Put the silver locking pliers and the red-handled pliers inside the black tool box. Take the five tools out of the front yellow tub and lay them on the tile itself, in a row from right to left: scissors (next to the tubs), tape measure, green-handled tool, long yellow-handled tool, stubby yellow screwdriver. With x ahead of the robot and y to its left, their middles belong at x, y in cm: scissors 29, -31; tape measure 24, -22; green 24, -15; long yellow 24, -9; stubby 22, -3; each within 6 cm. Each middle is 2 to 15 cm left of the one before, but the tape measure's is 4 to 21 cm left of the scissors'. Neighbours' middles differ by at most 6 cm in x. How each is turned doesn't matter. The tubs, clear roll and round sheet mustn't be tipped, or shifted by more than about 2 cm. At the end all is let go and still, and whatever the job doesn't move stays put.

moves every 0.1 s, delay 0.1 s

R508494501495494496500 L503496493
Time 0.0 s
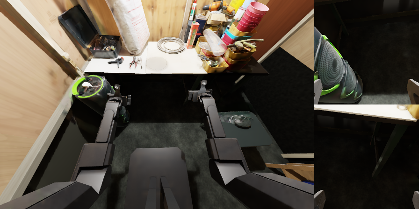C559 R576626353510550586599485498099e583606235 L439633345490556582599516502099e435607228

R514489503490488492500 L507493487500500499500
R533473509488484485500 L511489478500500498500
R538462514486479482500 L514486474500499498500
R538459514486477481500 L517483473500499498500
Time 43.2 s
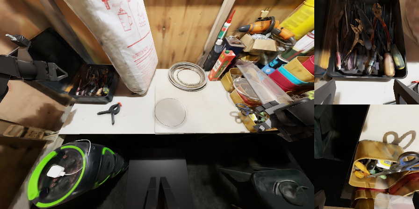C560 R631597284542590513470501595099e649511232 L393573333499575566600501501067e373552228

R498534502e500541497 L498534501e497537502
R500528503e499534497 L497528502e496532503
R501523503e499527498 L496524502e495528502
R501522503e499524499 L496523502e495527502
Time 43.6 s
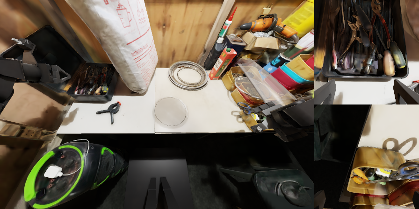C560 R630600285541590513467501595099e650515233 L393577330498575566600501502067e375556224

R501522502e499523499 L497522501e496525502
R502519503e499521499 L496519502e496524502
R503519502e499519499 L497519502e497524502
R503518501e499519499 L497519503e497524502
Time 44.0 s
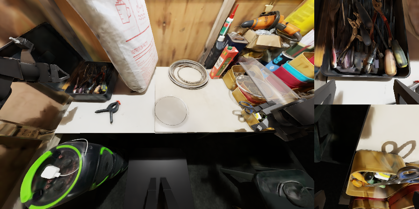C559 R627597284541590514467500595099e646513231 L388573328497575566600501502067e371552222

R498517497e499515499 L499516501500498497500e496519503
R504510506e499513499 L494512502e495516502
R498513497e499512499 L499513500e495516503
R497508499e498508500 L498509501e494512504
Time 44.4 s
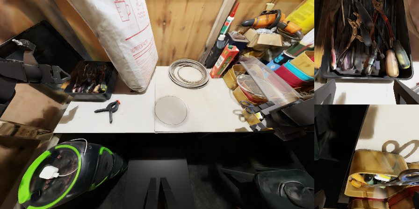C560 R629597284542590514468500595099e647513231 L390574331498574567600501501067e372553224

R500506500e498505499 L496506501e493511504
R500506501e498505499 L497506501e493511504
R506508505502500497500e498509498 L495508503e494515504
R497514496e499512499 L501513502e495517504
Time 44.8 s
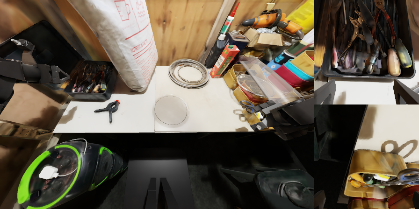C560 R629597284542589514468500595099e647512231 L390573330497574567600502502067e372552224

R497509499e498508499 L498509501e493513504
R507506507503499497500e499508497 L494509503e494515503
R498514494e499510498 L500512501e495517504
R503509504e499510498 L497510502e496516503
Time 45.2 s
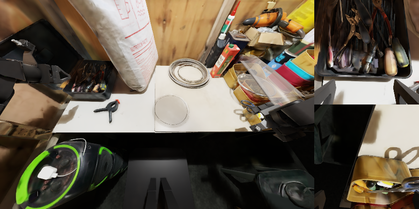C560 R628597284541590513469501595099e647513231 L390573330499575566600500502067e372552224

R499511496e499508498 L500509501e495514503
R497505500e498504499 L498505501e494509504
R499502501e498502499 L497504501e493508504
R500502501 L497503501e493507504
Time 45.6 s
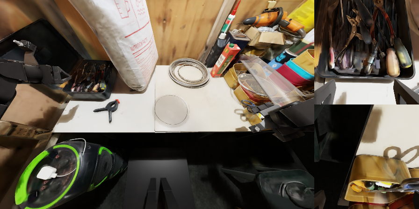C559 R629598283542590513469501595099e648514231 L391574332498574567600501501067e373553225

R500502501 L497504501e493508504
R500501502 L498503501e493507504
R500501502 L499502501e493507504
R500501502 Le492505504
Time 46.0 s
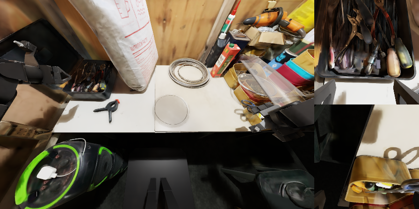C559 R629598283542590513469501595099e648514231 L391575332499574567600500502067e373554225

Le492505504
Le492505504
Le492505504
R500500511500507501500
R501498521500514501500
R504497545502524501500
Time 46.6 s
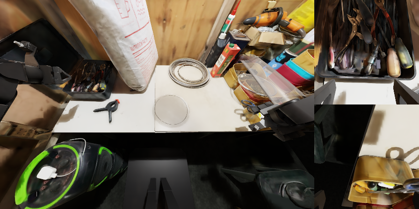C559 R628598285542590509475502597099e648517233 L391575332499574567600500502067e373554225

R508493553501532500500
R510495561501535500500
R513490554497535499500e486461567
R515490549498532497500e484464560
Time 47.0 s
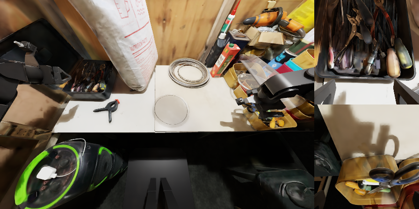C559 R627596303538592495512501599099e645525247 L391575332499574567600500502067e373554225

R512492546498529497500e482471555
R512493529499517496500e487482534
R512498509500505496500
R508505493
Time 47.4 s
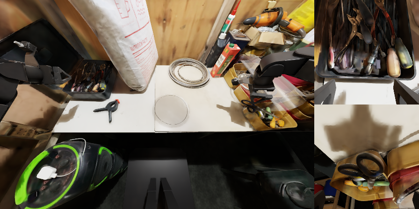C559 R628592318536592483540501592099e639516263 L391575332499574567600500502067e373554225

R506504493
R505504494
R505504494
R504504494
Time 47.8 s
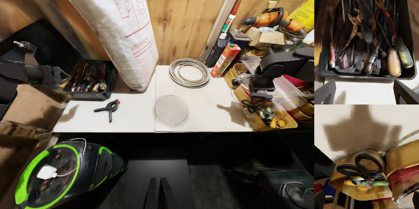C559 R629592318536592483540501592099e639516263 L391575332499574567600500502067e373554225

R503503495
R501502497
R500502499
hold
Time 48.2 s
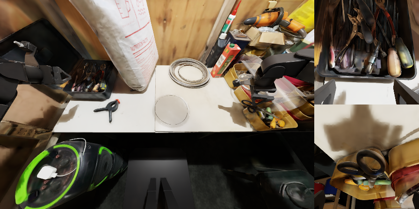C559 R630593317537591482541501591099e640516262 L391575332499574567600500502067e373554225

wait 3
R504512495499500501500
R508522490499499501500
R512527485499499501500
R514526486
R513521491e499499503
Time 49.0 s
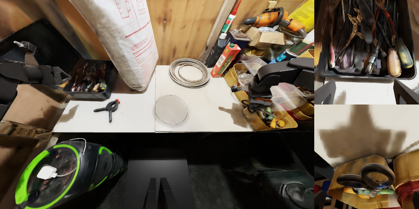C559 R632601313535592484538502593099e640518261 L391575332499574567600500502067e373554225

R510517495e497498507
R509507502
R504502508
R503501507
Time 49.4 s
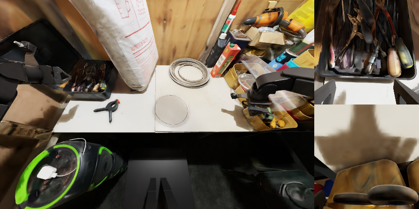C559 R635608309535592481538505592099e640518262 L391575332499574567600500502067e373554225

R502503506
R501502506501500500461
R501501506500501500461
R500501506500500500476
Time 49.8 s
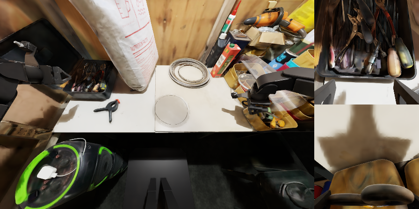C559 R636608309535592482539503592083e640518262 L391575332499574567600500502067e373554225

R498501506501500500481
R496501506501500500481
R496501505500500500481
R494495506499499494490
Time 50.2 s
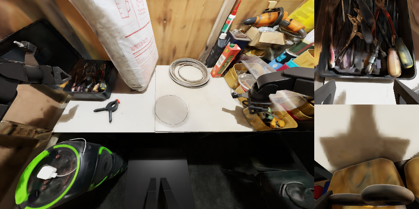C559 R637609310535592482539503592081e640518262 L391575332499574567600500502067e373554225

R493489506498500487490
R481490506497499487490
R470491510497497490490e486494527
R467493513497497493490e483492531
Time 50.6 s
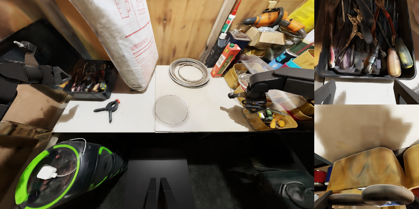C559 R635606310551583476542500591081e638519267 L391575332499574567600500502067e373554225

R472492513497496493490
R483497507499498497490
R493497502e494493509
R499497500e498494502
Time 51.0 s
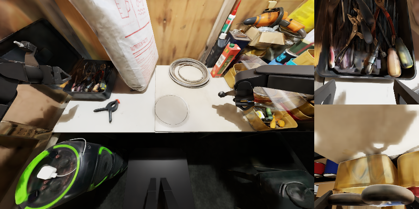C559 R626605314557578475540500592081e632517276 L391575332499574567600500502067e373554225

R500496501
R497497502
R497497503
R498497502
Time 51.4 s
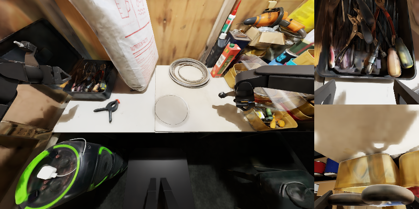C559 R627605313558577475540500592081e632516277 L391575332499574567600500502067e373554225

R499498501
hold
hold
hold
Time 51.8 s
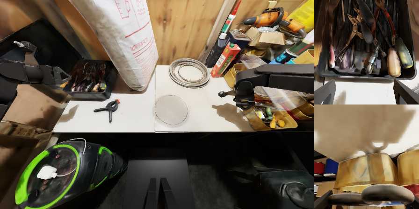C559 R626604314558578475539500592081e632515276 L391575332499574567600500502067e373554225

hold
R497501489500496500490
R493501479500493500490
R487502458499486500490
R484502442499482500490
R476505434497477502490
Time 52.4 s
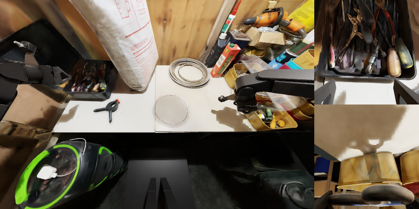C559 R623603306562577486527497596081e635515271 L391575332499574567600500502067e373554225

R473507436496474502490
R477509452495470502490
R483507469496467502490
R489506480497468501490
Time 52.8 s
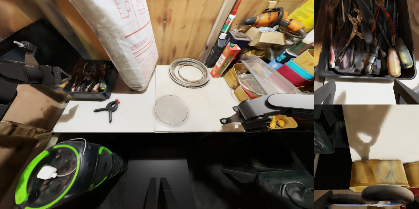C559 R615604289563577511486497599081e640515261 L391575332499574567600500502067e373554225

R490507481497469500490e508510479
R492509484497470500490e508511477
R493509488497470501490
R496512501498469500490
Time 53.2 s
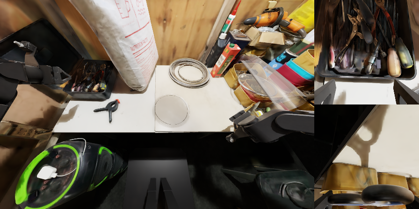C559 R611606285551577538441499581081e643518256 L391575332499574567600500502067e373554225

R497518507498470500490
R505528513496473499490
R511532520496474499490e502510493
R522532527497482497490e501512496
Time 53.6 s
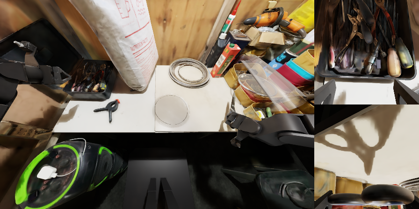C559 R607612294525577559410497543081e643518254 L391575332499574567600500502067e373554225

R528532525498490497490
R524528520500495495490
R517529509499501496490
R505526501
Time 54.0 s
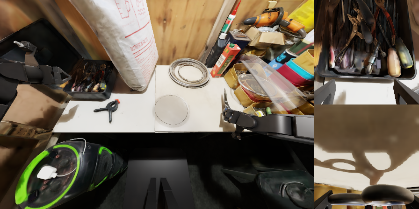C559 R613620305517576562404498529081e643522254 L391575332499574567600500502067e373554225

R505520497497500498490e498516502
R507513496498501498518e500511497
R506508497500501499518
R506504500500500498514
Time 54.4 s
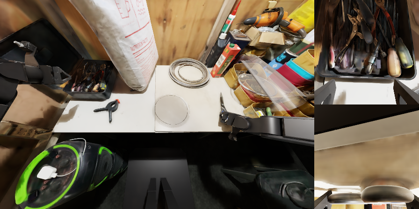C559 R613626304517578561404499529089e642526257 L391575332499574567600500502067e373554225

R506504499
R506505499
R506505498
R504504499
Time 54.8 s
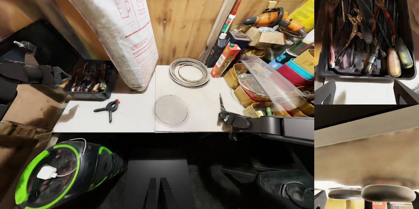C559 R613626305518577561404499529097e642526257 L391575332499574567600500502067e373554225

R501504498
R500503498
R500503498
R500503498
R500503498
R500503498
R500503498
R500503498
R500503498
R500503498
R500503498
R500503499
R500503499
R501492498
R502482497
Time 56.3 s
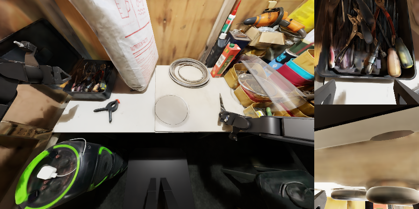C559 R614626305518577561404500529097e642525255 L391575332499574567600500502067e373554225

R508466494500499501460
R512454493502498502460
R526456483502491504460
R532464475501483507460
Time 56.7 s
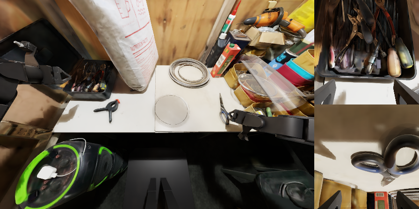C559 R617615303513578561402499521054e645517245 L391575332499574567600500502067e373554225

R555470467500485505465
R565473472501484504481
R571481484502487502500
R574487495503490500500e498491494
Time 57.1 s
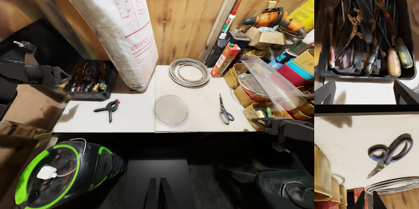C559 R629605290482579558402485489009e647504220 L391575332499574567600500502067e373554225

R561495500502493499500e501499511
R549503498499495498500
R522503501500496500500
R511502504
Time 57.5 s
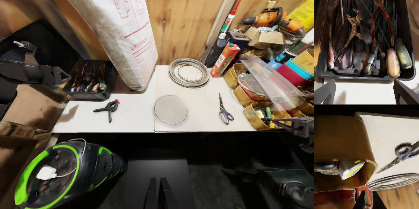C559 R649602288473578557404484477009e647502220 L391575332499574567600500502067e373554225

R502501501
hold
hold
R498501501
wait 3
R496506507500502500500
R494512513501505500500
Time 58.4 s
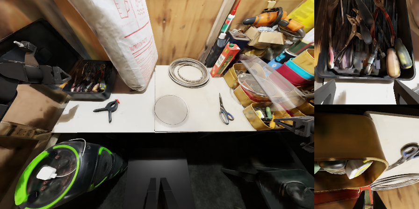C559 R651603289475578558404486478009e647503222 L391575332499574567600500502067e373554225

R487516517501505502500
R483518513500503503500
R487512507500502502500
R491510504
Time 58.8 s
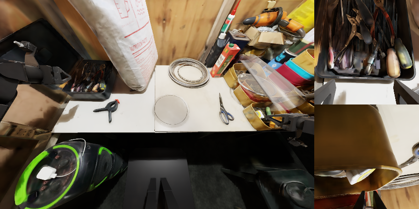C559 R649607296479576561402487484009e647506227 L391575332499574567600500502067e373554225

R493510504
R492510504
R495509503
R499507502
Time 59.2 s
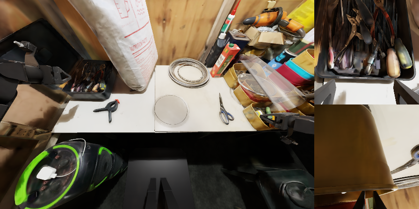C559 R646610298478576561403485483009e647508230 L391575332499574567600500502067e373554225

R500508501
R500508502
R500508500
R501508499
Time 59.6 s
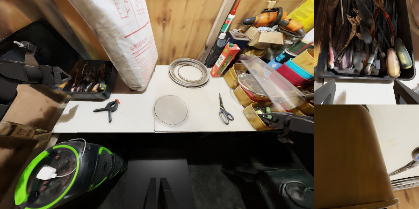C559 R645612300478576561403485483009e647510232 L391575332499574567600500502067e373554225

R501508500
R501506500
R500504499
R500503498
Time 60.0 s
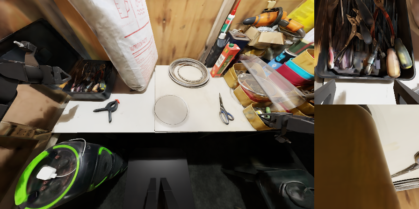C559 R645614300478576561402486483009e647511233 L391575332499574567600500502067e373554225

R500503498
R500503498
R500503498
R500503498
R500503498
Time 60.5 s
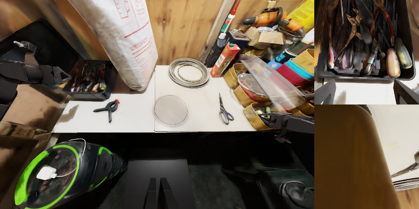C559 R645614300478576561402485484009e647511233 L391575332499574567600500502067e373554225

R500502498
R500502498
R500502498
R500502498
R500502498
R500503498
R500504499
R501503498499500500507
R502502498499500500507
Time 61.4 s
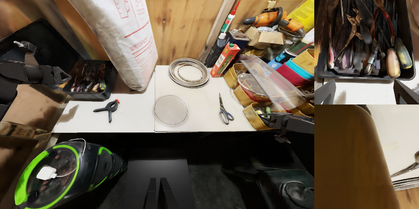C559 R645614300478576562402485484009e647511233 L391575332499574567600500502067e373554225

R502502498499500500507
R503502498499500500506
R503501498499500500512
R504500497499500500512
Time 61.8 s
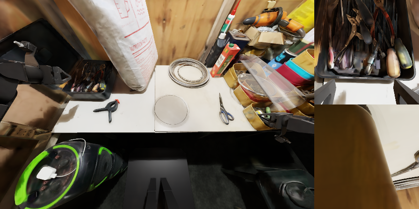C559 R646613300478576562402484484011e647511233 L391575332499574567600500502067e373554225

R505501497499500500510
R506501497499500499508
R506500496499500499514
R506500496499500499514
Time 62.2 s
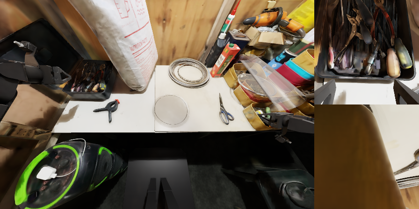C559 R646613300477575562403484484014e647511233 L391575332499574567600500502067e373554225

R507499496499500499513
R507499496499500499512
R507500496499501499511
R505500497499501499511
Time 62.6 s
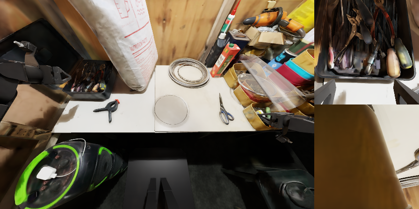C559 R646613300477575562403484484017e647510233 L391575332499574567600500502067e373554225

R505501496499500499510
R504501496499500499510
R505500497499500499510
R505500496499500499510
R505500497500501499510
R505500497500501499510
R505501496499500499510
R504501496499500499510
R505501496499500499509
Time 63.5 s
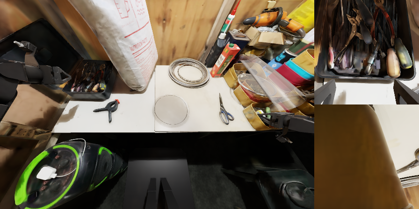C559 R646613300477575562403484484018e647510233 L391575332499574567600500502067e373554225

R505501496499500499509
R505501496499501499509
R503500498499501499496
R499499499
R501497498
R502493497
